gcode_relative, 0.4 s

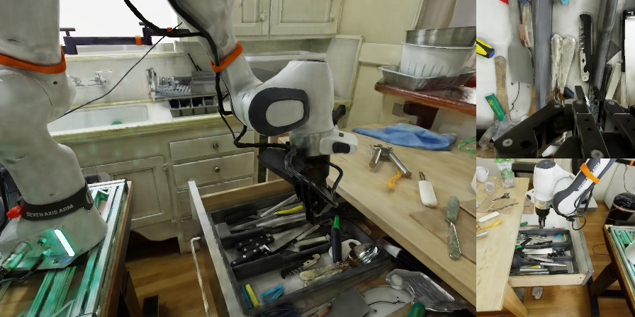R 555 -146 -18, 9 -14 -99, -12 98 -15, 13. Camera 269 -535 371, 23 86 -46, 97 -26 -1

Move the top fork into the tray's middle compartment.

G91 G1 X11.4 Y-14.1 Z-21.1 A0.5 B-0.4 C-0.6 S13.5
